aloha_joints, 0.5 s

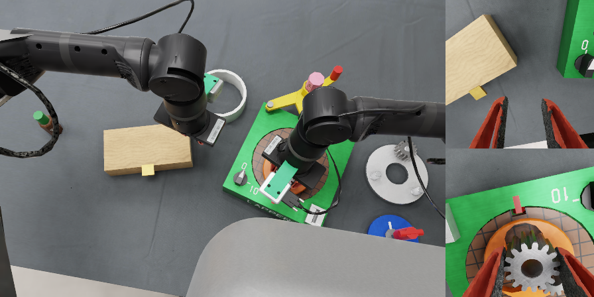R joints 25 164 -70 -9 -86 -56, 346 -27 104, -14 9 -99, 49 87 1, 42. L joints -37 148 -59 6 88 -70, 373 159 178, -1 -1 -100, -31 -95 1, 27. Camera 160 73 787, 31 4 -95, 13 -99 0
[-0.638, 2.577, -1.027, 0.098, 1.541, -1.225, 0.28, 0.441, 2.862, -1.230, -0.152, -1.495, -0.981, 0.43]

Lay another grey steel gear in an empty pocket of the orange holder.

[-0.638, 2.577, -1.027, 0.098, 1.541, -1.225, 0.28, 0.396, 2.857, -1.232, -0.197, -1.495, -0.990, 0.28]
